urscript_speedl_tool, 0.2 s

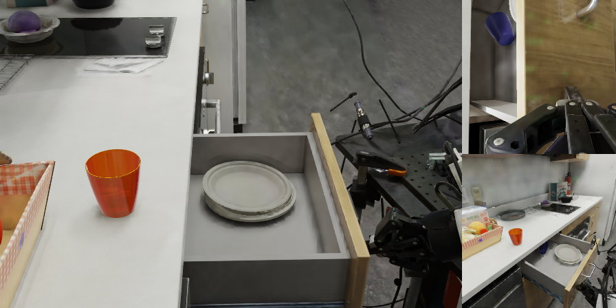R 212 598 702, -77 51 38, 55 84 0, 1. Camera 713, 0 52 86, 100 0 0

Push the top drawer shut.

speedl(in_tool([-0.043, -0.069, 0.100, 0.08, 0.02, 0.03]), a=5)
rq_move(252)
